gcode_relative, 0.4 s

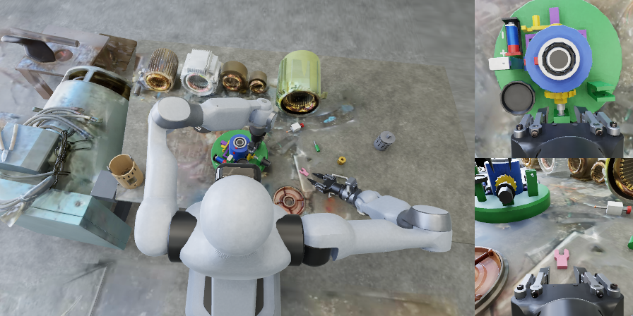R 402 -356 22, 61 61 -50, 71 -70 0, 38. L 474 -75 131, 1 1 -100, 86 -52 0, 42. Camera -170 2 1291, 46 0 -89, 2 -100 1

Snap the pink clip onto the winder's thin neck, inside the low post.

T1 G91 G1 X5.1 Y4.8 Z-3.8 A0.0 B0.0 C0.0 S39.6
T2 G91 G1 X0.0 Y0.0 Z0.0 A0.0 B0.0 C0.0 S42.1
